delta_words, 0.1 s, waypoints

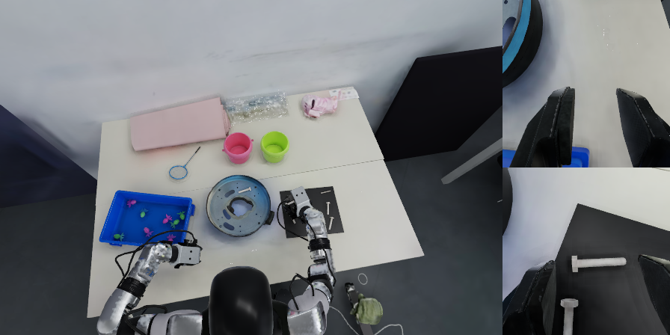R 144 1026 352, -31 72 62, 90 1 45, 64. L -188 952 145, 60 79 8, -8 16 -98, 31. Camera 1061, -1 90 44, 100 2 0

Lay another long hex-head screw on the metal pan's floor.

R right 5 up 1 away 1 cw 1 open 1 L right 1 tipaway 0 open 1
